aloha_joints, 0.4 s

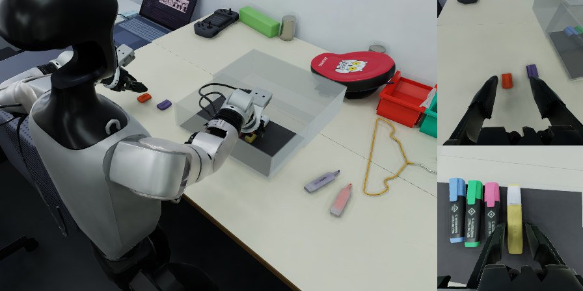R joints -56 9 -4 38 13 65 -16, 413 -21 22, 58 12 -81, 17 -98 -3, 33. L joints 10 65 9 -7 -59 39 -10, 298 317 70, 78 -8 -62, -9 -100 1, 52. Camera -181 -432 667, 53 48 -70, 68 -74 0
[0.167, 1.136, 0.164, -0.126, -1.022, 0.680, -0.182, 0.63, -0.973, 0.151, -0.072, 0.671, 0.226, 1.129, -0.277, 0.40]

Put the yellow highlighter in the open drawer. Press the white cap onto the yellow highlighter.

[0.154, 1.094, 0.161, -0.088, -1.025, 0.690, -0.112, 0.63, -0.972, 0.159, -0.045, 0.663, 0.222, 1.128, -0.279, 0.39]
